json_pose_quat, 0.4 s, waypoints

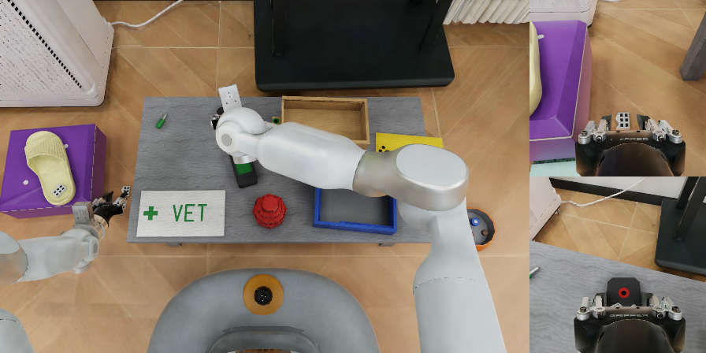R 656 93 304, 58 16 -80, 27 -96 0, 54. L 513 459 66, 71 1 -70, 1 -100 1, 42. Camera 155 -4 1198, 34 0 -94, -1 -100 0
{"right": {"position": [0.656, 0.093, 0.304], "rotation": [0.044, -0.939, -0.129, -0.316], "gripper": 0.054}, "left": {"position": [0.513, 0.459, 0.066], "rotation": [0.000, -0.923, -0.008, -0.385], "gripper": 0.042}}

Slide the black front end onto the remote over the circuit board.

{"right": {"position": [0.642, 0.088, 0.303], "rotation": [0.042, -0.937, -0.128, -0.322], "gripper": 0.013}, "left": {"position": [0.514, 0.459, 0.066], "rotation": [0.000, -0.923, -0.008, -0.384]}}
